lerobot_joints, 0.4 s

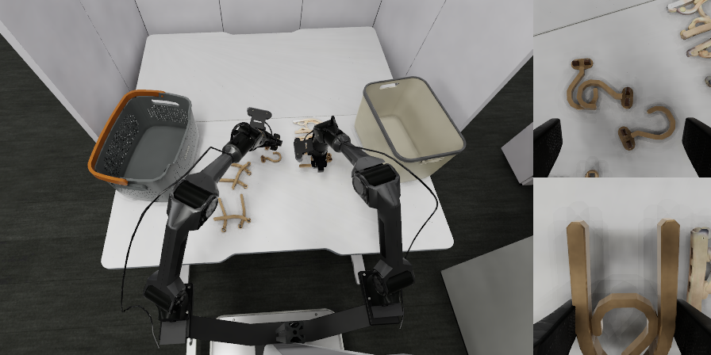R joints 16 133 -103 -5 55 -69, 477 -177 38, 16 -1 -99, 99 0 16, 67. L joints -32 128 -109 11 40 -20, 511 23 136, 55 -18 -82, -33 -94 -2, 89. Camera -117 46 993, 48 -3 -88, -6 -100 0
{"right_j1.pos": 16.0, "right_j2.pos": 133.3, "right_j3.pos": -102.6, "right_j4.pos": -5.5, "right_j5.pos": 55.1, "right_j6.pos": -69.3, "right_grip.pos": 67, "left_j1.pos": -31.6, "left_j2.pos": 128.5, "left_j3.pos": -108.8, "left_j4.pos": 11.5, "left_j5.pos": 40.3, "left_j6.pos": -20.4, "left_grip.pos": 89}

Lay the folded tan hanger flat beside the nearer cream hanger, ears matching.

{"right_j1.pos": 15.9, "right_j2.pos": 134.3, "right_j3.pos": -101.8, "right_j4.pos": -5.7, "right_j5.pos": 52.6, "right_j6.pos": -68.5, "right_grip.pos": 56, "left_j1.pos": -31.6, "left_j2.pos": 128.5, "left_j3.pos": -108.8, "left_j4.pos": 11.5, "left_j5.pos": 40.3, "left_j6.pos": -20.4, "left_grip.pos": 90}
